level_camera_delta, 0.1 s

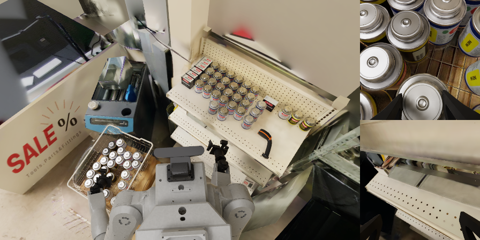R 220 1288 555, -2 39 92, 95 30 -10, 89. L -573 1512 384, 7 74 67, 99 1 -11, 45. Camera 1197, -2 87 50, 100 2 0

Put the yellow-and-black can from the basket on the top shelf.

L500460500501501500455
